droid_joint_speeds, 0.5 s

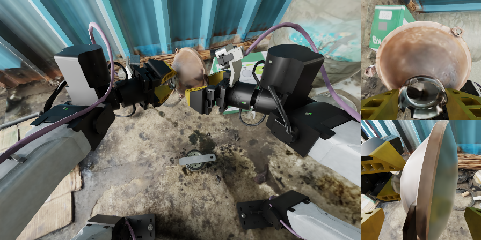R joints 15 67 44 3 -36 9, 321 -38 257, 57 77 -28, 69 -64 -35, 88. L joints -11 77 53 0 49 -72, 343 34 265, 45 -85 -27, 13 -23 96, 48. Camera 81 27 549, 45 -2 -89, -11 -99 -3

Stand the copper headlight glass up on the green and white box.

[0.05, 0.07, 0.02, 0.07, 0.06, 0.02, 0.07, 0.00, 0.00, 0.00, 0.00, 0.00, 0.00, 0.97]
